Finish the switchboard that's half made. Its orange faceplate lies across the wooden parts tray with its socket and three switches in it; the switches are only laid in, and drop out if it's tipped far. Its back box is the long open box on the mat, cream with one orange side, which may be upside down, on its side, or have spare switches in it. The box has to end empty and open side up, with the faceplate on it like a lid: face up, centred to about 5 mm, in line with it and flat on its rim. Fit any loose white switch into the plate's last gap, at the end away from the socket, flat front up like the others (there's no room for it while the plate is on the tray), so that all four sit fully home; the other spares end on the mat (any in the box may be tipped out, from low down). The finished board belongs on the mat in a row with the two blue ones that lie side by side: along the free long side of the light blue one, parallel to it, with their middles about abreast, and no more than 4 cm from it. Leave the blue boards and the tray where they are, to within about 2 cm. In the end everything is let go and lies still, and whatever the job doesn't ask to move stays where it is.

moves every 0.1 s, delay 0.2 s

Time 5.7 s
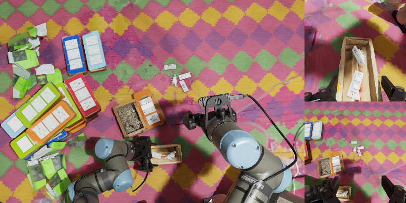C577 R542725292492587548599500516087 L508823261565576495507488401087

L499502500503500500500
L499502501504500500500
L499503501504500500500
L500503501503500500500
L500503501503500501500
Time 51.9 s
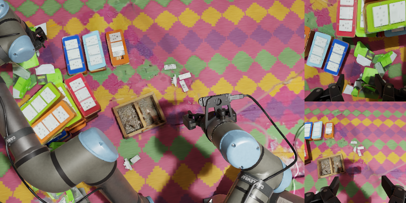C577 R542725292492587548599500516087 L386764359499600500419500441066

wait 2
R497502502499501501500
R490509506496505503500
R479519514492512507500
R470530523488519511500
R463542532485524514500
R461553541481529516500
R462564549479533518500
R467574557477537520500
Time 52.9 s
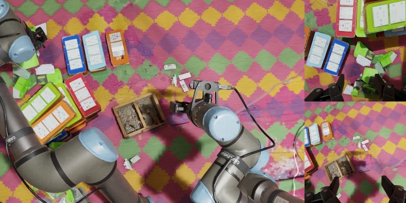C577 R528740303488593534598517486087 L386764359499600500419500441066

R475583561476539521500
R486589563475540521500
R497591562474540520500
R507591557475538519500
R515589551475536519500
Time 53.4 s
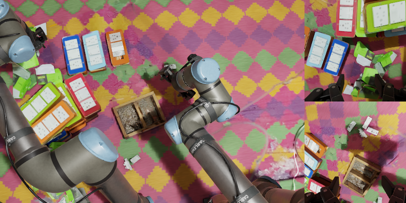C577 R519777330470595509562527426087 L386764359499600500419500441066

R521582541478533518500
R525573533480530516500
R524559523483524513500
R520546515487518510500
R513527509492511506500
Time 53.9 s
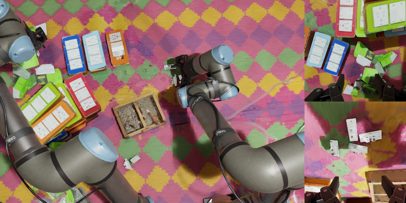C577 R528812348447585499512507401087 L386764359499600500419500441066

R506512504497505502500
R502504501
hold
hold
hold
